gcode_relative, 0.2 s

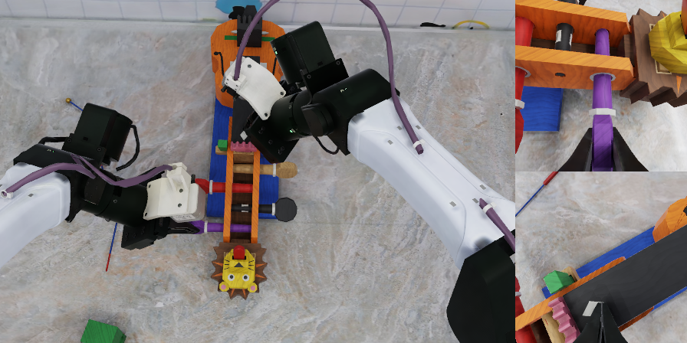R 432 6 152, 31 52 -80, 86 -52 0, 0. L 303 89 97, 0 -72 -70, -100 1 -1, 11. Camera 1 8 841, 47 -2 -88, 1 -100 2

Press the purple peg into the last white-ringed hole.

T1 G91 G1 X-0.7 Y3.5 Z-1.0 A0.1 B0.2 C0.2 S0.0
T2 G91 G1 X-2.6 Y-10.5 Z9.7 A-3.4 B-0.8 C-2.0 S0.0
